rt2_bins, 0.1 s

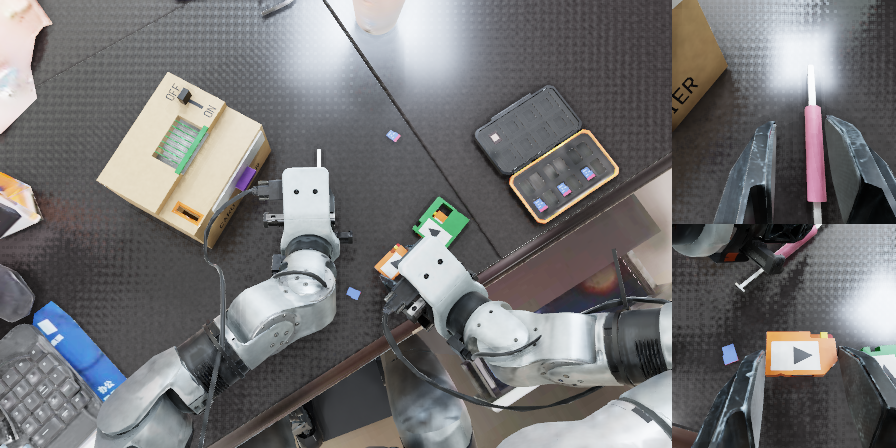R 202 -139 53, 69 32 -65, 42 -91 -1, 39. L 331 -76 23, 75 -27 -60, -33 -94 0, 25. Camera 142 -47 720, 19 -6 -98, -35 -94 -1

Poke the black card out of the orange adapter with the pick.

0 128 128 128 128 128 128 255 128 128 128 128 129 128 176
